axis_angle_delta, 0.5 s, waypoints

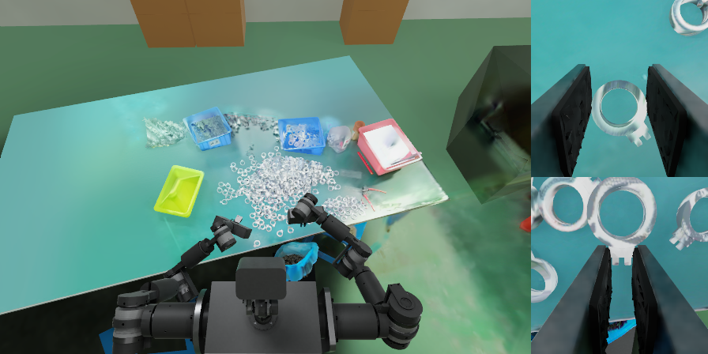R 474 -173 39, 10 1 -99, 10 -99 0, 9. L 454 130 41, 38 -18 -91, -42 -91 0, 28. Camera -115 -24 1338, 55 2 -83, 1 -100 -2

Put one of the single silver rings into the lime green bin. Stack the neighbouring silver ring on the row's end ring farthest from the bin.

right position: 0.8 -3.5 0.8; rotation: -0.02 0.02 -1.00 29.6; gripper: 0.4
left gripper: 2.3
